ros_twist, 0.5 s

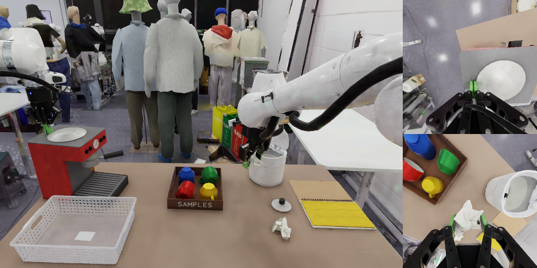R 575 -211 154, 14 5 -99, 61 -79 5, 63. L 614 531 254, 0 0 -100, -16 -99 0, 0. Camera -240 -25 624, 92 0 -40, 1 -100 1

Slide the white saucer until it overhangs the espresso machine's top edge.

right_twist: {linear: {x: 0.049, y: -0.031, z: 0.021}, angular: {x: 0.01, y: -0.16, z: -0.67}}
right_gripper: {position: 0.023}
left_twist: {linear: {x: -0.004, y: -0.018, z: 0.001}, angular: {x: 0.00, y: 0.00, z: 0.00}}
left_gripper: {position: 0.000}
